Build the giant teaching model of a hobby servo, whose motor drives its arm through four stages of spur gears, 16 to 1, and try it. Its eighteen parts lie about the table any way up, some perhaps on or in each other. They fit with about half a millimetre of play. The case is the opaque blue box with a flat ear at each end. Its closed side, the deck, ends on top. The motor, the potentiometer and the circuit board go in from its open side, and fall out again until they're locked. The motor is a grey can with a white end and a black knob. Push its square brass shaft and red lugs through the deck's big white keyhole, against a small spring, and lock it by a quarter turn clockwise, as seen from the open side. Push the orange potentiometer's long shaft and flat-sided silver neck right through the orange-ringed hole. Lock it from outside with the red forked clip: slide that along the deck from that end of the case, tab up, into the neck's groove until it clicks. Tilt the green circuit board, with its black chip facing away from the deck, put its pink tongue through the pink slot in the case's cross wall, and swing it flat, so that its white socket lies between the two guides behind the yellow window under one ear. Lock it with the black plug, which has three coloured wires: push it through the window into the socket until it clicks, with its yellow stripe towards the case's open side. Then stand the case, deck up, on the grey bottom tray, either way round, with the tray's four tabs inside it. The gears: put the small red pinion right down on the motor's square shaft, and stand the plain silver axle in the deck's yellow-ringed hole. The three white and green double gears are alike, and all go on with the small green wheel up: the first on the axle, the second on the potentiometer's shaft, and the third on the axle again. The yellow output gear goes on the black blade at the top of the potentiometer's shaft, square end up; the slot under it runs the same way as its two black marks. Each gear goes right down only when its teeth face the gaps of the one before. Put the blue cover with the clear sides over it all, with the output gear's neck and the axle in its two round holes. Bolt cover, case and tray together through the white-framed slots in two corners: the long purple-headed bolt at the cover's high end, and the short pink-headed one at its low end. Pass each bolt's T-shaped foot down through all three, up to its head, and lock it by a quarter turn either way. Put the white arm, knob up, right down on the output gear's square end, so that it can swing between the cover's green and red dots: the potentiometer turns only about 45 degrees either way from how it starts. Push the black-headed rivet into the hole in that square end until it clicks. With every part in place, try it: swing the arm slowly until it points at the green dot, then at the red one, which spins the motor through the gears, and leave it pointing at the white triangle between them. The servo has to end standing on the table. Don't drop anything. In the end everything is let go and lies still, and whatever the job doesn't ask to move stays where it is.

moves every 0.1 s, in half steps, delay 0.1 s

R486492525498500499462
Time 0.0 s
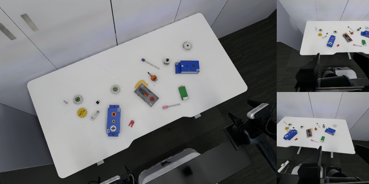C575 R610721298459564564584499555100 L478722233471570565590498543100

R472484551495502497462
R460476572495502497476
R469478556498502499494
R468478560
R462480566499502502500
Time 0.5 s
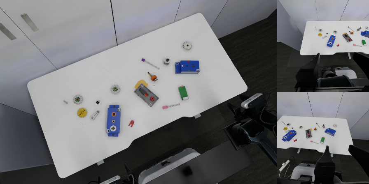C575 R605720307461568561584499554063 L478722233471570565590498543100

R454480580
R466482559
R465486561503502504500
R460492567500504504500
R453494582500504504500
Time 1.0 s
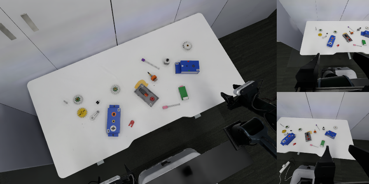C575 R599719317462570560584500554063 L478722233471570565590498543100

R465490561502504505500
R457494555501502507500
R444500553498500510500
R430504560496498514500
R449500547499498511500
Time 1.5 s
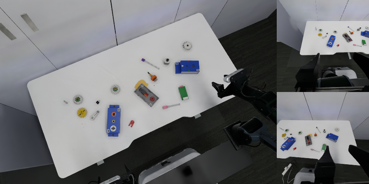C575 R589720330460571558585505553063 L478722233471570565590498543100

R446502545499500513500
R440510547499500513500
R428516555496500514500
R425522556495504515500
R424526555495504515500
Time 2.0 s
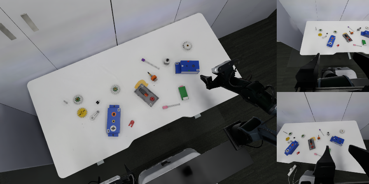C575 R577725339456571554584513552063 L478722233471570565590498543100

R424530553497506516500
R429536548496508514500
R433544544497508512500
R435548540495510511500
R442558535496508509500
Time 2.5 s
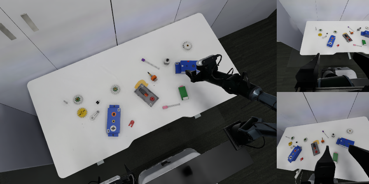C575 R564735346453571552585522547062 L478722233471570565590498543100

R448564531497510507500
R452568526496510505500
R461572517496512503500
R470576512496510498500
R477580507497510496500
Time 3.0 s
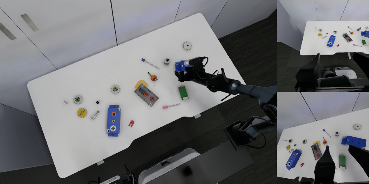C575 R555751349455574551588526540062 L478722233471570565590498543100

R488582501496510494500
R495582496497510492500
R502582492497510492500
R503556495499508493500
R514558489499508493500
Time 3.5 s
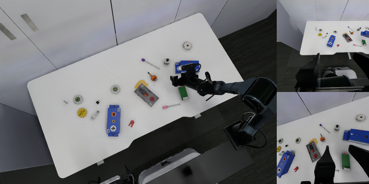C575 R554768347463578550591522534062 L478722233471570565590498543100

R521564483498508490500
R529580476496508485500
R522558482496506489500
R529554480497508488500
R537558478498508486500
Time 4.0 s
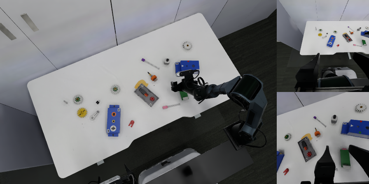C575 R558779344470582549594516530062 L478722233471570565590498543100

R544566472499508484500
R537552478500506487500
R534540480499504488500
R532532484501504489500
R532532484501504489500
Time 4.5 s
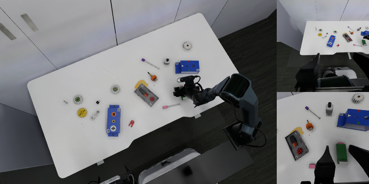C575 R564789339479585548596508528062 L478722233471570565590498543100

R531528486501504489500
R526524488500504491500
R523520489501504494500
R522518490501502494500
R519516491501502494500
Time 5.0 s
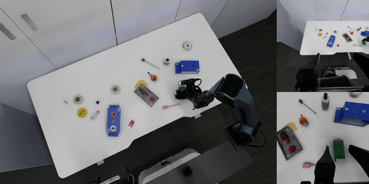C575 R568793337484586549597503526062 L478722233471570565590498543100

R519516491501502494500
R519516491501502494500
R516512494
R512508497
R510506498
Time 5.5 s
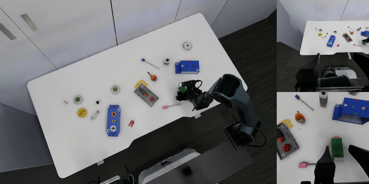C575 R570795336486586549597501526062 L478722233471570565590498543100

R508504497
R508504497
R508504497
R507504499
R504502500
hold
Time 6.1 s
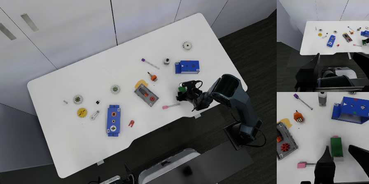C575 R571796335487586549597500525062 L478722233471570565590498543100

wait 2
R502512505
R504520511500502500500
R502524514
R499520515
R492516518
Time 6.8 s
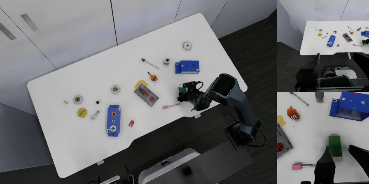C575 R573799335490587548597498524062 L478722233471570565590498543100

R490514517
R490514517
R490514517
R489512515
R490508513
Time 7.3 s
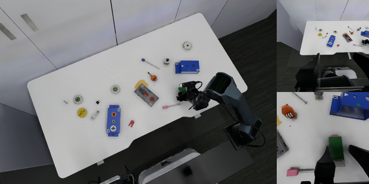C575 R573803337490587549597498524062 L478722233471570565590498543100

R490502511
R490500511
R490498511
R490498511
R491498509
R492498507
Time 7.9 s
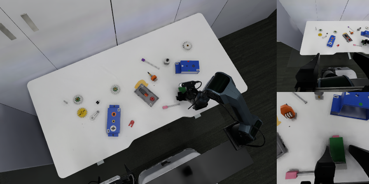C575 R572803338489587549597499524062 L478722233471570565590498543100

R496500505
hold
hold
hold
R501500498500502500461
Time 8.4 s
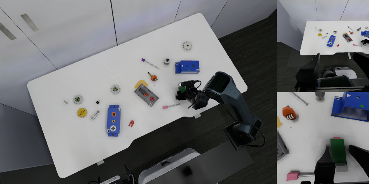C575 R572803338488586549597500524062 L478722233471570565590498543100

R501500498500502500461
R501500498500502500475
R500500500500500500485
R500500500500500500485
R498500499502500501485
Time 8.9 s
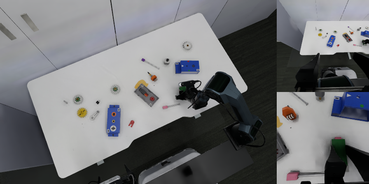C575 R572803338488586549597500524039 L478722233471570565590498543100

hold
hold
hold
hold
R499476497 L490482517488500492460
R496450494500498500490 L479464535475498484460
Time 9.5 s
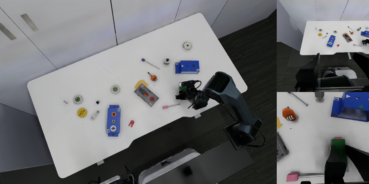C575 R571803339488586550597500523039 L478722233471572563590498543086

R491448496493510506490 L468452554473492477460
R495462491484520510490 L460448565479484475464
R500482491483520508490 L469462552489484481477
R494490489481520509490 L469470556491484482492
R487490494481524513490 L467474566490484480500
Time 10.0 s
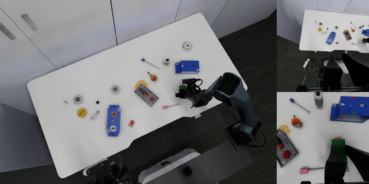C575 R570796338488588547599505516039 L473715242480585549587493549031

R482488496482524514490 L467476566490484480500
R476490495482526516490 L482482576493488477500
R470492493479528517490 L500486584499490469500
R474494494480524515490 L507490574501492470500
R469494495479524517490 L516492578502492468500
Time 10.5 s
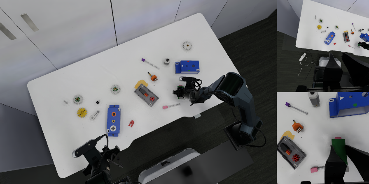C575 R565795337487592537599515497039 L469713256492592539580482557031

R466494493476524518490 L522494585503492466500
R468494494479522517490 L521496574503492470500
R464492492476522518490 L526498576502492468500
R462490491475524519490 L530502582502492463500
R466490493479520517490 L527498570504494469500
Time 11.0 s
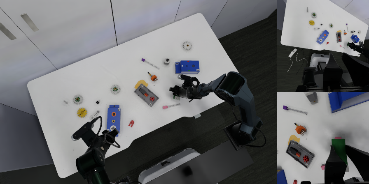C575 R559796335483595527595523480039 L472714270510593536572468562031

R464490492476522518490 L530502572502492468500
R462488491474522519490 L535506576499492464500
R468488492477518516490 L529504565498492471500
R469488490474520517490 L532506568497490468500
R466486488472522518490 L539510573497490463500
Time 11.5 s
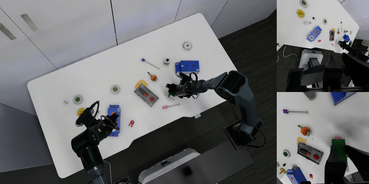C575 R553794334477596517589528463039 L478717282528590534561456566031

R471488491477518516490 L534506560498492471500
R470484488474518517490 L537510562497490468500
R468480487471520520490 L541514568495488464500
R476482491477514516490 L532510555498490472500
R474478490474518517490 L536514555495488469500
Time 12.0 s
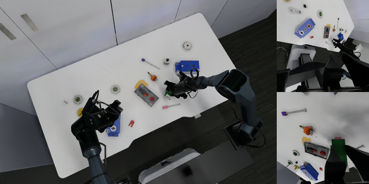C575 R548792333469595506579530447039 L484721293545584532545448573031

R469472490471520520490 L541516559492488465500
R463464489467524524490 L550524568488486459500
R463458489465526528490 L552530568486484458500
R463452489465526528490 L554532565485482457500
R463444489464524530490 L553532562482482458500
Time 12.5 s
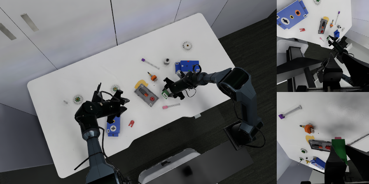C575 R543788331458590494565526429039 L493728304561574529526447581031

R460438490464522530490 L552534558481480460500
R460434490463522531490 L551536555481480460500
R458430491463520531490 L551538551478480461500
R458428491462520533490 L550540550478480461500
R453426491464518534490 L547542546476478462500
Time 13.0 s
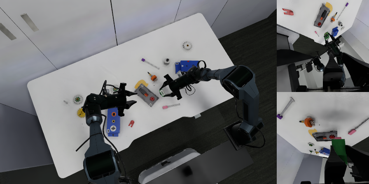C575 R536780329442579482549517415039 L502738313575561527502458591031

R451424490463516536490 L546542544475478464500
R443424489462512538490 L545544541474478466500
R439424489462510538490 L544546538473478468500
R456444490472506527490 L540546532474478470500
R477464493483502517490 L534540527477480474500
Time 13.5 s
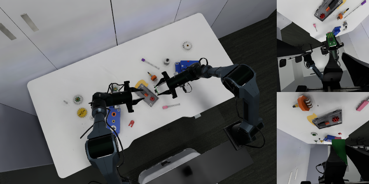C575 R527769328426561474538506408039 L511750319583549527481478596031

R491478496491500509490 L528532524482482478500
R493484497494500508490 L518518517490488484500
R495484497494500508490 L516514514491490487500
R495484497495498506490 L514512513490492489500
R496486498497498505490 L516514512490492489500
